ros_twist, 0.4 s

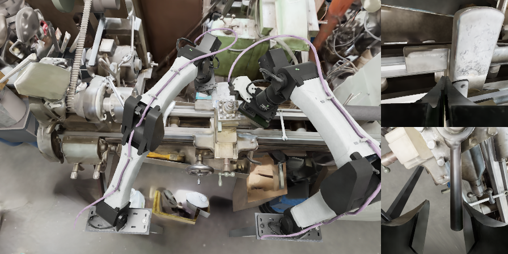R 310 -162 171, 14 29 -95, 90 -43 0, 45. L 465 -13 99, 36 -23 -91, 5 -96 27, 0. Camera -46 38 817, 44 2 -90, 4 -100 0

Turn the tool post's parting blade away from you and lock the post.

right_twist: {linear: {x: -0.001, y: -0.001, z: -0.001}, angular: {x: 0.00, y: 0.00, z: 0.00}}
right_gripper: {position: 0.044}
left_twist: {linear: {x: 0.001, y: 0.001, z: -0.001}, angular: {x: 0.00, y: 0.00, z: 0.01}}
left_gripper: {position: 0.000}
